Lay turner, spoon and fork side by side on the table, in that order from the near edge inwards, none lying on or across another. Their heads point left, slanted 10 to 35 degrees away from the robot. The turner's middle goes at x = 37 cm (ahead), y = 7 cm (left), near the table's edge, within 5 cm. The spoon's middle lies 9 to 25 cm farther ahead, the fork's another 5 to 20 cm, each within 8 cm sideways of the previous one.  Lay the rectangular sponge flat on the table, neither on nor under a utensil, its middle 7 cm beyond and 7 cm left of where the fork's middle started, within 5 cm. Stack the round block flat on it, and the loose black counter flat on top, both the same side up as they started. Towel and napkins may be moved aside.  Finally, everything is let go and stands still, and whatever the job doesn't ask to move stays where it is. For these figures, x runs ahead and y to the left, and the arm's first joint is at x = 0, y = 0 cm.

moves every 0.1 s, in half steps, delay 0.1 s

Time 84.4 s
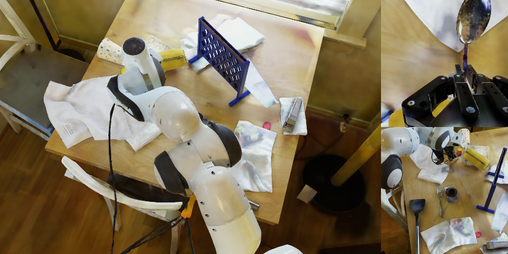C564 R460826444499598517401496513011e508722329

R612438379502584499490
R620452370505584501490
R620460362508584502490
R617462357509582504490
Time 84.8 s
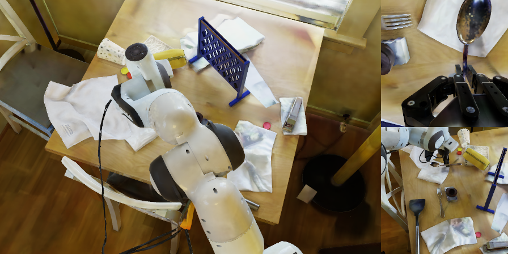C564 R475823428510599514416501554011e508705319

R612462356509582504490
R607460356510580505490
R605460360510580505490
R604460363510578505490
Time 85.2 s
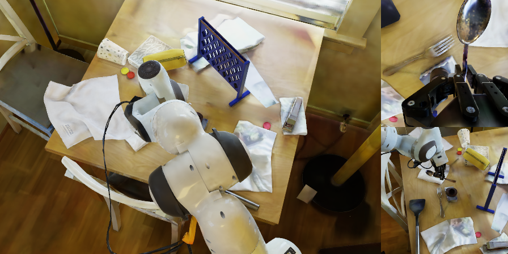C564 R492822408517598508447502585011e510693308

R602462367510578505490
R601464369512578504490
R587474385513572506490
R572484398513568506490
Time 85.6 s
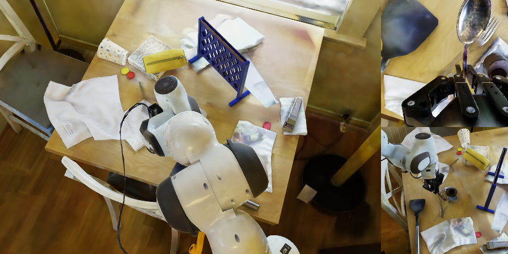C564 R509821389521598501487502599011e515684299

R549508426513562506490
R533530450513560506490
R513550478512554504490
R500564500512550504490
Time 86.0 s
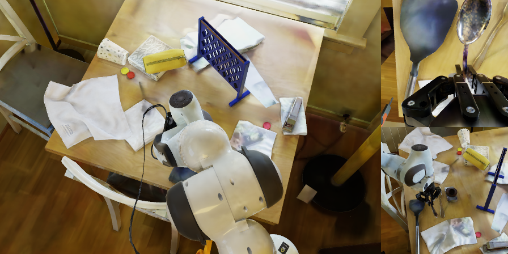C564 R517826376521598495520501598011e518681296

R494564517511538503490
R490564527511528503490
R489552532511514503490
R489540537511506503490
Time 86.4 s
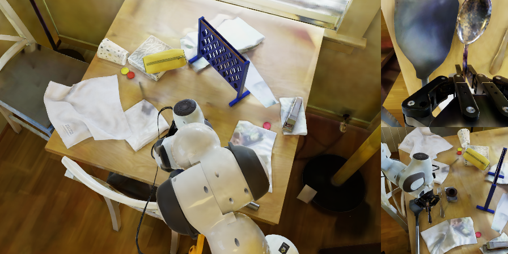C564 R517837373520598492538500593011e513685300

R489528539511502503490
R489520539512500504490
R486512539510498505490
R487510533510498505490
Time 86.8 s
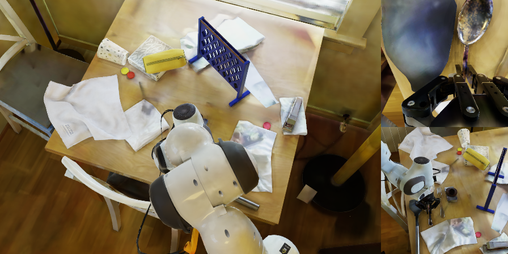C564 R518842374520598492540499592011e510689303

R487506533510496505490
R487504533510496505490
R486498534510496505490
R486494534509496507490
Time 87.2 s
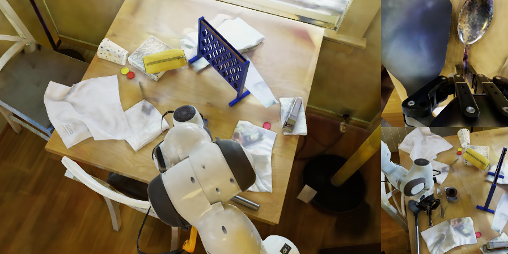C564 R518844374521598492540499592011e509690304

R486494534509496507490
R487494533509496507490
R486494532508496505490
R489494528508496505490
R492494519504496502490
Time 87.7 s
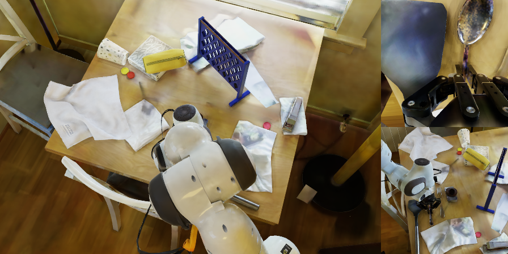C564 R517844376519598494540497592011e510690305

R497496511
hold
hold
hold
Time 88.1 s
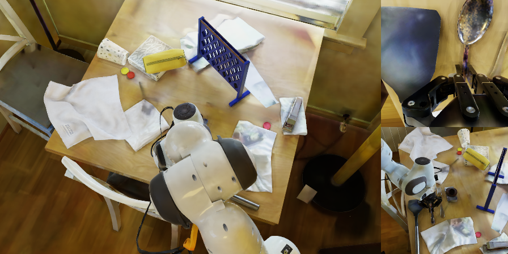C564 R516843379518598496539496592011e510690305

hold
hold
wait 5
R501500497500500500521
R501500497500500500521
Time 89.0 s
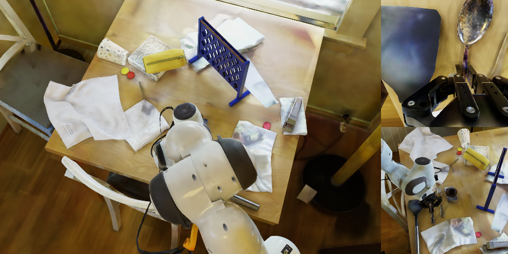C564 R516843379518598496538497592011e510690305

R501500497500500500520
R501500497500500500512
hold
hold
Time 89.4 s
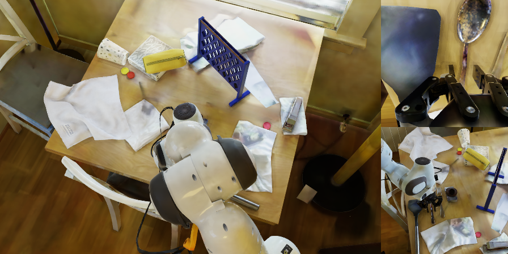C564 R516843379518598496538497592032e510690305

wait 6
R500466500
R499434498
R495382496
R493336485
R484308470
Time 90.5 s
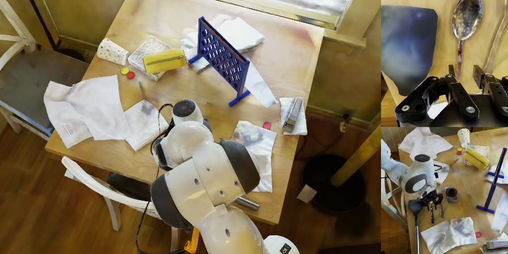C564 R516836380519598497537495593032e513687301

R476296456
R474304445498506504500
R475318443499506503500
R483346448499506503500
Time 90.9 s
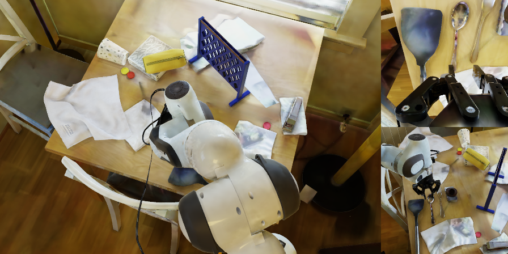C564 R511806377519598497536496593032e529675286

R487370454
R495402464
R498424473501506497500
R504452484501506495500
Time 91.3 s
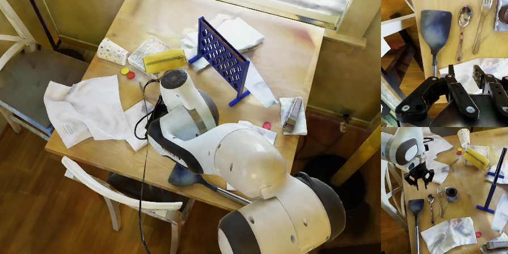C564 R508791372516599496536497593032e542671278

R508472490500506493500
R511484496500506493500
R512488497500506493500
R512490500500506493500
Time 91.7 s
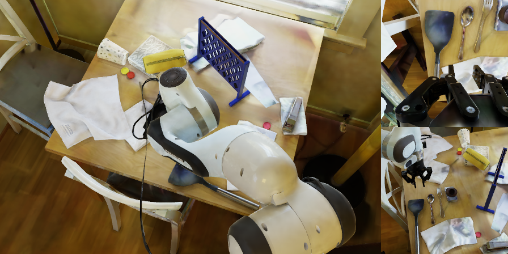C564 R507788371515599496536498593032e546670276

R512490500500506493500
R508488502501506495500
R504490502
R501492502
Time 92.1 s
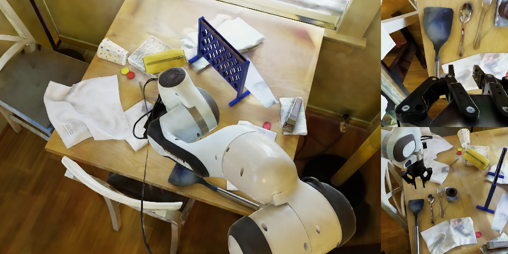C564 R509787371518598496538497592032e546670276

R500494500
hold
hold
hold
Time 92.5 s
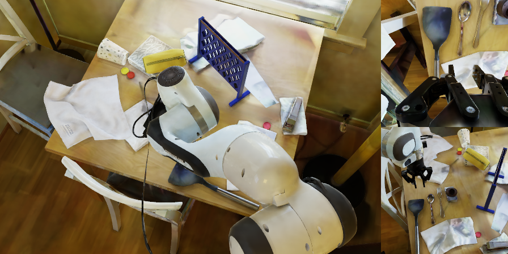C564 R509786371518598496539496592032e546670276

hold
hold
hold
hold
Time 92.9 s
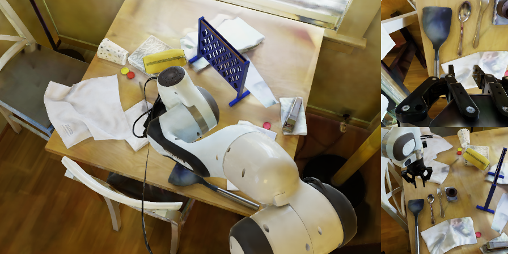C564 R509786371518598496539496592032e546670276

hold
hold
hold
hold
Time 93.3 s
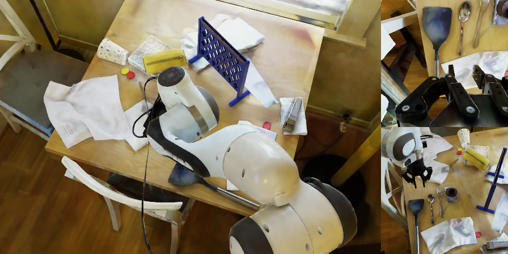C564 R509786371518598496539496592032e546670276

hold
hold
hold
hold
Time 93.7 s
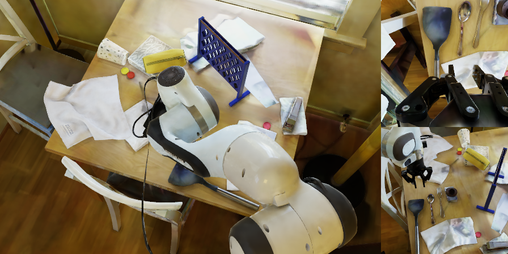C564 R509786371518598496539496592032e546670276

done
